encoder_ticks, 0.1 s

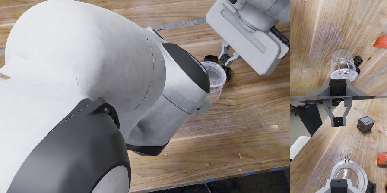R joints 23 22 -28 -120 42 114 -98, 517 -204 158, -23 49 -84, 92 38 -3, 0. L joints -16 19 -25 -130 -69 172 -36, 474 -98 166, 23 -51 -83, 93 36 3, 0. Camera 27 78 880, 51 -9 -86, -18 -98 0
2308,2299,1731,683,2528,3341,937,0,1869,2259,1768,570,1265,4001,1635,0

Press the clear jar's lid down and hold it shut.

2277,2360,1754,748,2540,3296,861,0,1858,2328,1752,632,1209,4056,1615,0
